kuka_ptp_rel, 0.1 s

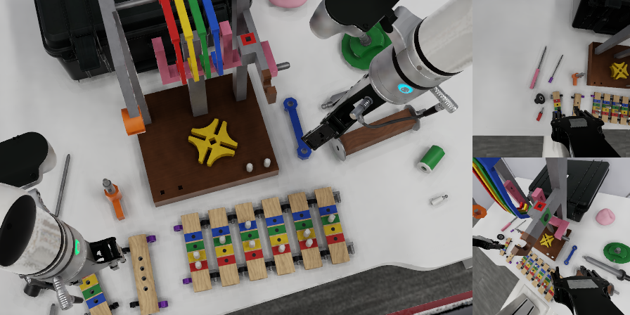R joints 31 119 -87 -76 34 86 -15, 367 -119 121, 15 31 -94, 55 -81 -19, 61. L joints -24 -110 110 87 -29 -89 -38, 281 197 69, 5 -5 -100, 12 -99 6, 42. Camera 110 69 822, 32 -9 -94, -27 -96 0

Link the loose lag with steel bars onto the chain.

L: PTP_REL {A1 0.02, A2 0.11, A3 0.16, A4 -0.19, A5 -0.08, A6 0.07, A7 -0.22}
L: GRIP(40.5)
